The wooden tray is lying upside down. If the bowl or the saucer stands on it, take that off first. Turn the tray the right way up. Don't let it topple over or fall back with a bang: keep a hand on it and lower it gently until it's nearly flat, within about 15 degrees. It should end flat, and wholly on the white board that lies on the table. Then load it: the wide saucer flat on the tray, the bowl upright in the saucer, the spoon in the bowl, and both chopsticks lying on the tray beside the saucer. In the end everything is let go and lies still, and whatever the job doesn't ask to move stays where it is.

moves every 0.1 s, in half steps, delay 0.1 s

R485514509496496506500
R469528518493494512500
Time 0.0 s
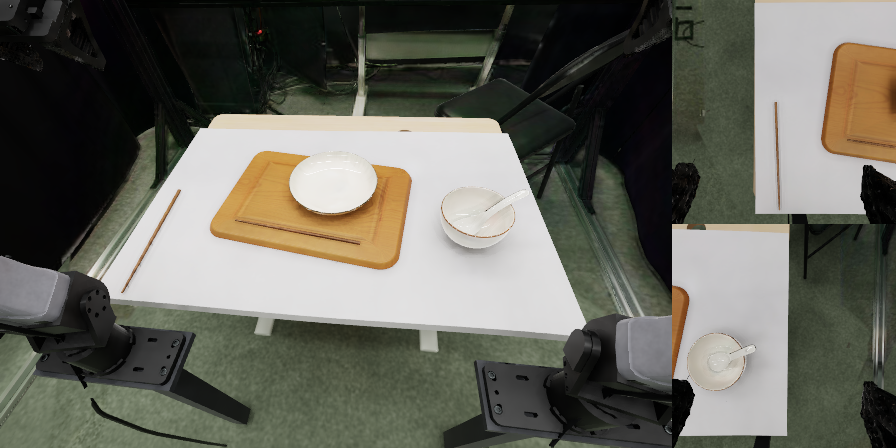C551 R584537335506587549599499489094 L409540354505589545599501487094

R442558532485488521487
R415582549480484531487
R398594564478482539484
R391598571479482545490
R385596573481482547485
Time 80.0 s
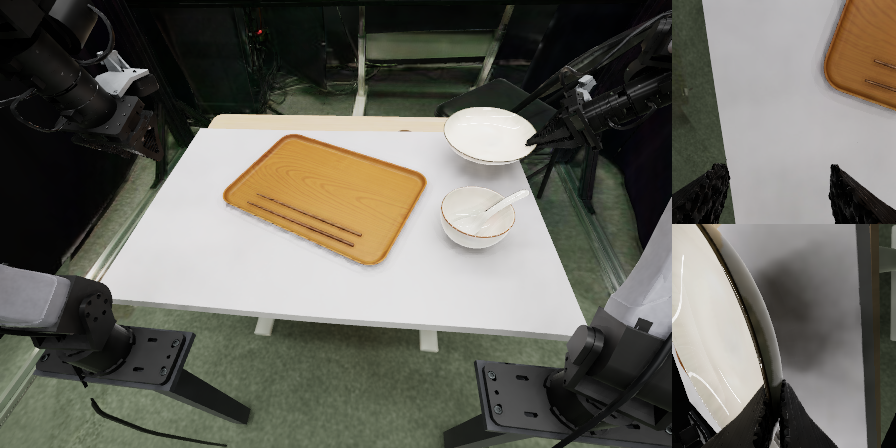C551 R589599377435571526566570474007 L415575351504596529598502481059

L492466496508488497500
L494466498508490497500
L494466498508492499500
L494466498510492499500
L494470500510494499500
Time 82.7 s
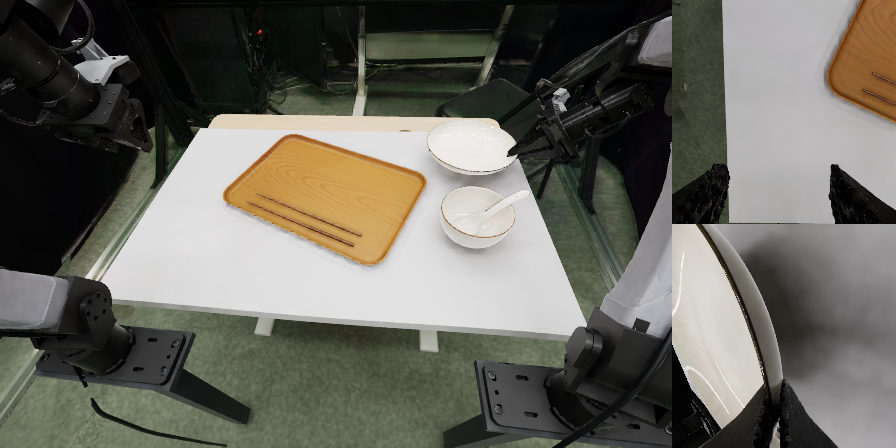C551 R577604375431571516566570474007 L414571350504594533599500489059

R367458520518474495494
R370452522520476495494
R370454522522476497494
R369458520520476499494
R365462520518476499494
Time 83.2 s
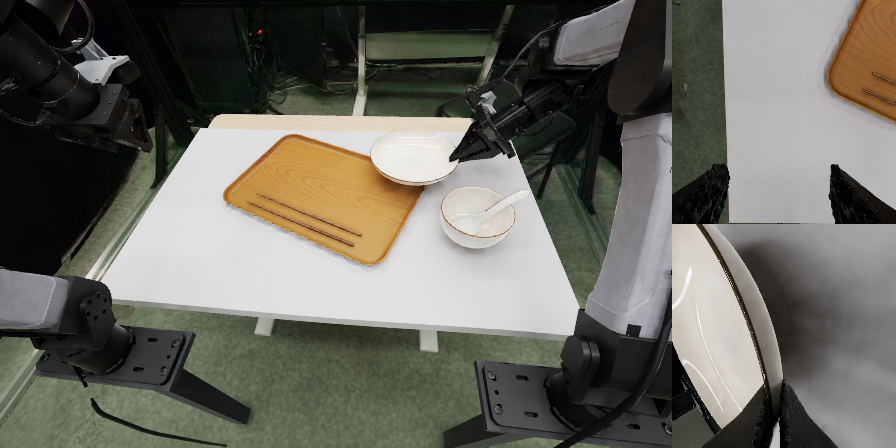C551 R549605374430571501571569487007 L414571350504594533599500489059

R363460519518478501494
R362460525518478503494
R364460532520478503494
R377480536518480503494
R390510529512482505494
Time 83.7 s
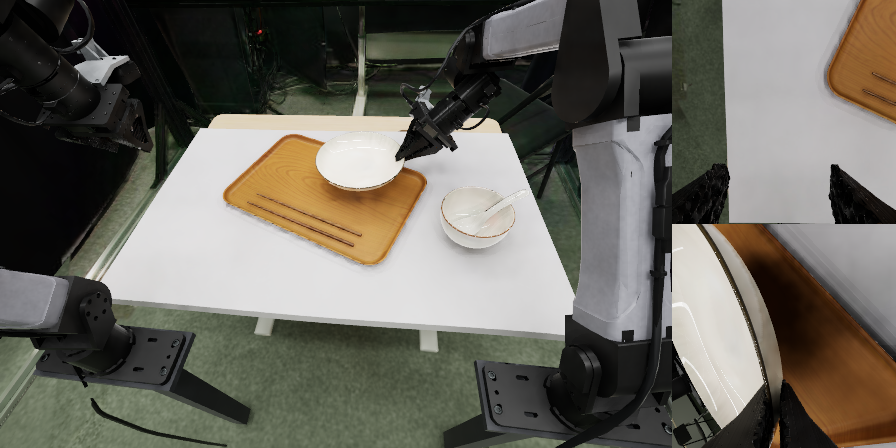C551 R521601373431572491572569503007 L414571350504594533599500489059

R431538522508490504494
R463546520508496504494
R484524525512500505494
R490508527514502505494
R492502526512500505494
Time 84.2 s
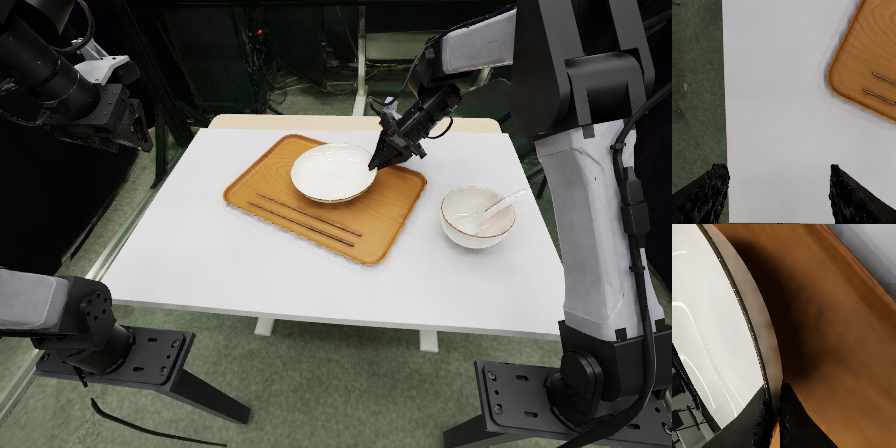C551 R510607373432572485572569507007 L414571350504594533599500489059

R493500522510500505494
R493500520510500505494
R493500522510500505494
R493498520510500505494
R495498514506500504494
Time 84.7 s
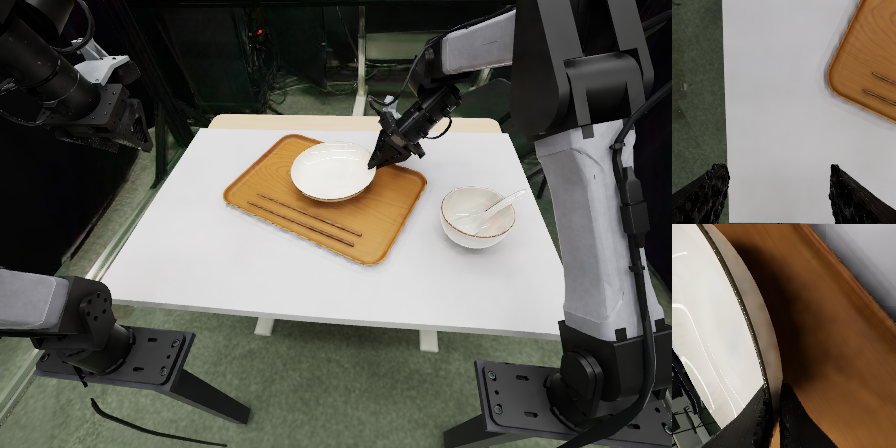C551 R510607375432572487572569508007 L414571350504594533599500489059

R495496510
R496494506
R496492504
R496492504
R498492504
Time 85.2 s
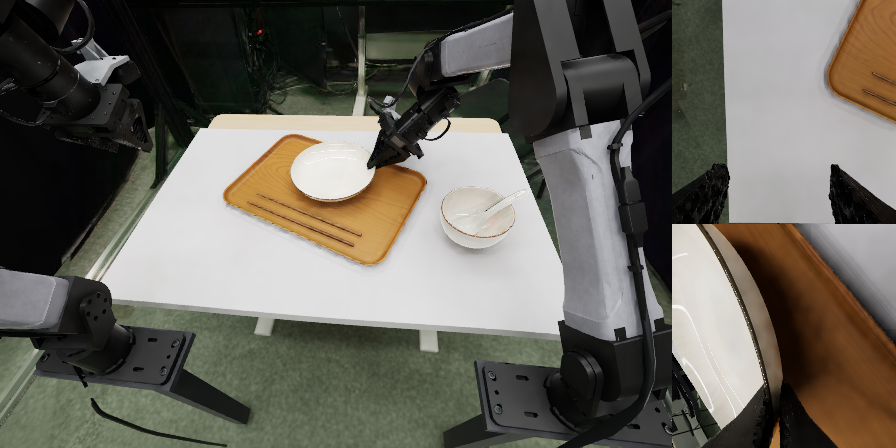C551 R510608375431572488571570509007 L414571350504594533599500489059

R498492504
R500496502
hold
hold
hold
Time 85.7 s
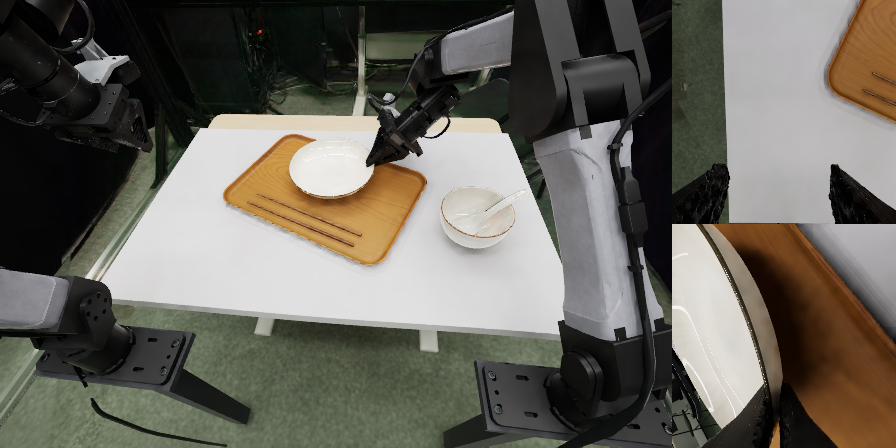C551 R509607376431571489570570510007 L414571350504594533599500489059

R498510496
R496518496
R496522496
R498528494
R501530492
R501532488
R501528488
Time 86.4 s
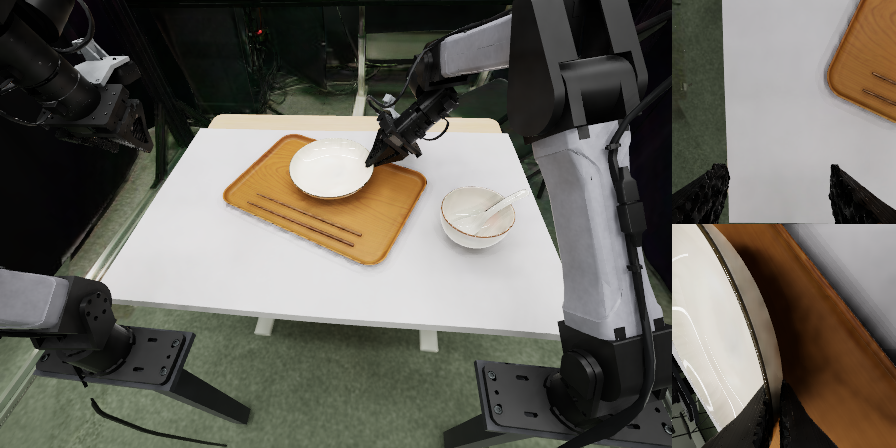C551 R509609377430571490570570511007 L414571350504594533599500489059

R501522488
R501516490496500498516
R501514488498500498516
R503514488498500498513
R507518490498500494500
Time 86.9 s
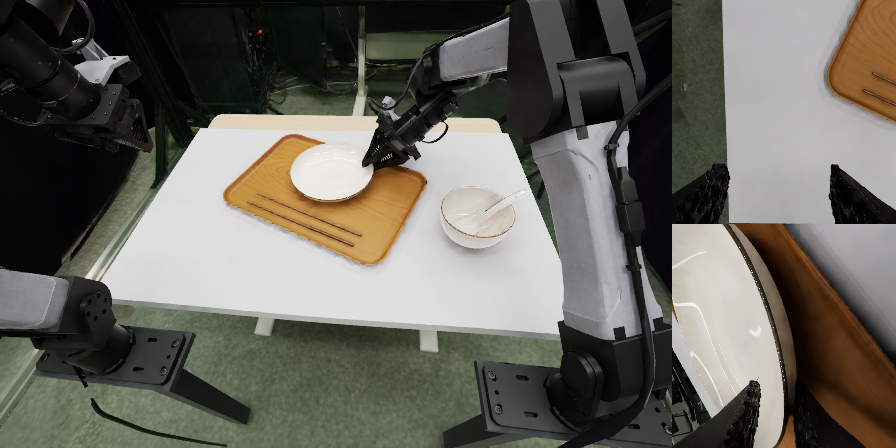C551 R508610377429569490569572510021 L414571350504594533599500489059

R522494497499500492500
R540474505501500492500
R558442508501500492500
R572412509502500492500
R572400470513484479500
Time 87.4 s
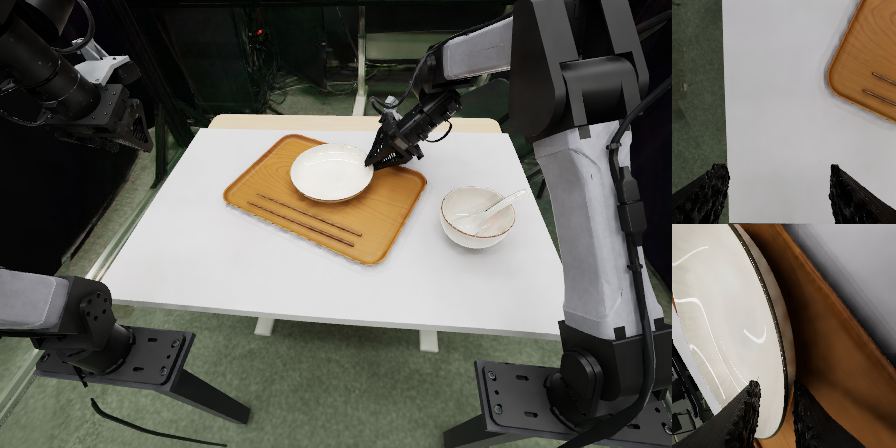C551 R511607378428569490568573510021 L414571350504594533599500489059

R563400426524468465500
R554408381535450452500
R551420359544440443500
R557444351546432437500
R569466356546430433500
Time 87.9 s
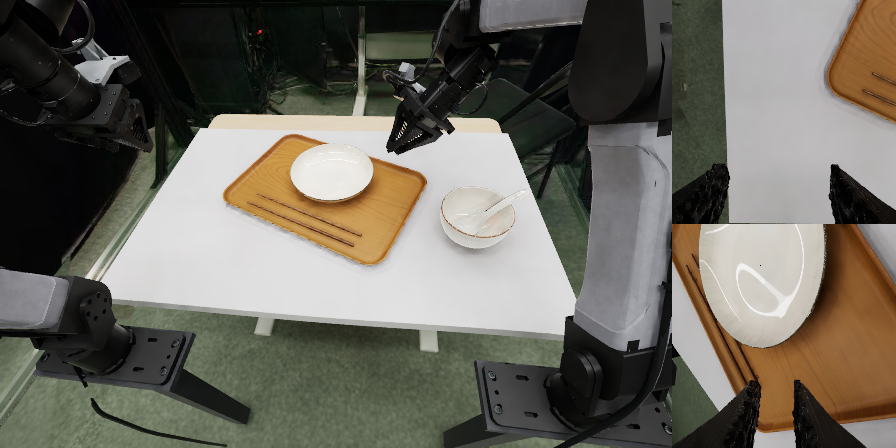C551 R520590364441581492574557535021 L414571350504594533599500489059

R589484363544430431505
R602492368545430429505
R614496377545428429500
R619498387547426427500
R618512405544430431500
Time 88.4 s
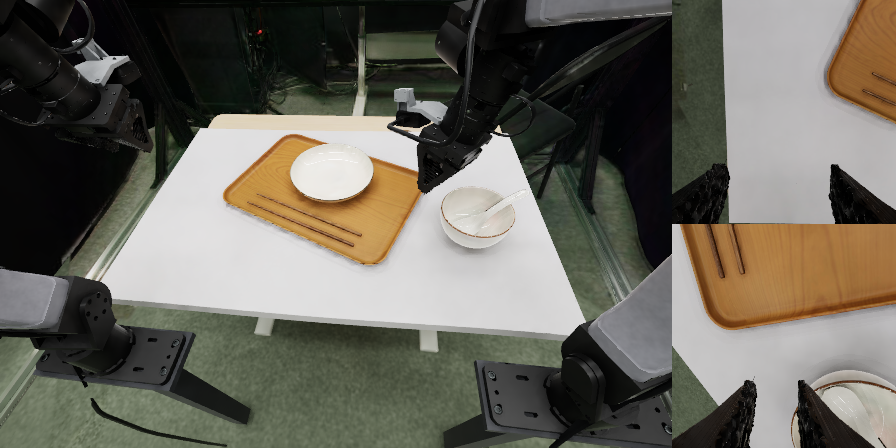C551 R531587335474596496564520574026 L414571350504594533599500489059

R615526421540436432500
R590540464531454448500
R564548500522472461500
R541532525518484473500
R528516526515490481500
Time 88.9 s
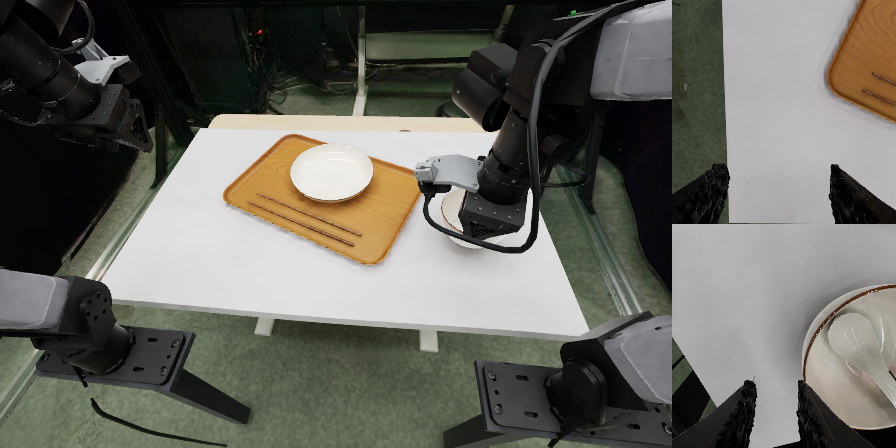C551 R544593319497600506540496591026 L414571350504594533599500489059

R525504522513494483500
R525502514509496483500
R527502510507496482500
R526500508505496482500
R524500505505498484500
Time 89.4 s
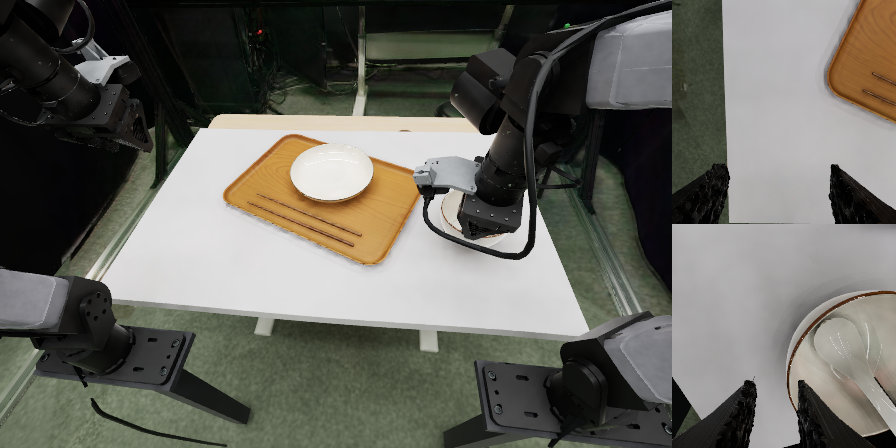C551 R545595321499599511538491592026 L414571350504594533599500489059

R520500503505498488500
R512500501502498492500
R506500500
hold
hold
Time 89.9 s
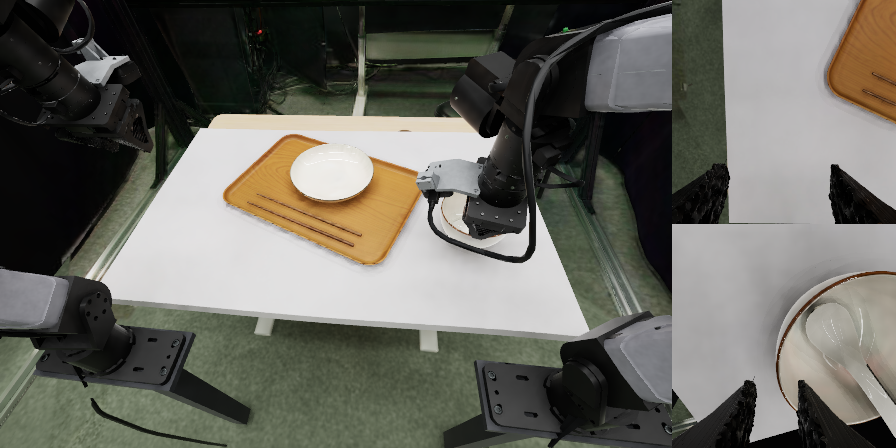C551 R548595322505599512536487592026 L414571350504594533599500489059

hold
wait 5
R500516500
R502536500
R502550502
R502554506
